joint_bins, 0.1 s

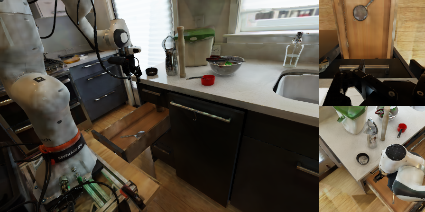R joints 5 6 17 -132 -6 142 26, 502 194 19, 7 0 -100, 1 100 0, 86. Camera -64 -567 365, 61 61 -51, 65 -75 -13

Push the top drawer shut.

done
